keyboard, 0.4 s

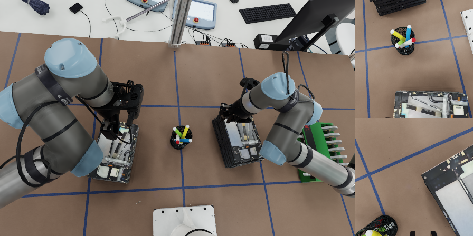R 331 766 319, -12 99 5, 94 13 -30, 24. L -62 647 239, 25 97 -3, -13 0 -99, 88. Camera 980, 16 92 37, 99 -17 0

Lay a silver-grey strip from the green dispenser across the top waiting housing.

R> d113 f35 w20 k2 e21 l2
